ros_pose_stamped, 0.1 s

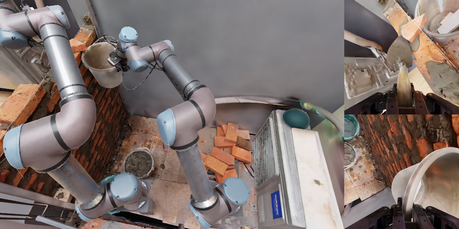R 636 381 903, 24 44 -86, 47 73 50, 16. L 545 710 1133, 38 35 -86, -58 -63 -52, 27. Camera -174 17 1647, 55 3 -83, 4 -100 -1
right_pose: {position: {x: 0.6361, y: 0.3813, z: 0.9033}, orientation: {x: 0.269, y: 0.927, z: 0.254, w: 0.055}}
right_gripper: {position: 0.0163}
left_pose: {position: {x: 0.5455, y: 0.7097, z: 1.1333}, orientation: {x: -0.895, y: 0.357, z: -0.119, w: 0.241}}
left_gripper: {position: 0.0267}

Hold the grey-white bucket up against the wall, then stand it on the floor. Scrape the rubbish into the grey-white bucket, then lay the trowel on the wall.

right_pose: {position: {x: 0.6364, y: 0.3812, z: 0.9027}, orientation: {x: 0.269, y: 0.927, z: 0.254, w: 0.054}}
right_gripper: {position: 0.0004}
left_pose: {position: {x: 0.5402, y: 0.6613, z: 1.1335}, orientation: {x: -0.895, y: 0.357, z: -0.119, w: 0.241}}
left_gripper: {position: 0.0004}
